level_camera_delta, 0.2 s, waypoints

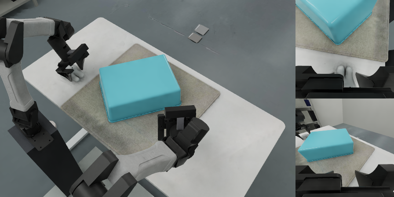R 91 835 461, -9 44 89, 100 1 10, 74. L -322 905 767, 43 87 -24, -49 1 -87, 74. Camera 932, 0 82 57, 100 0 0

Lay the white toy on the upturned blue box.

R500500500500500500500 L502508497498499500499
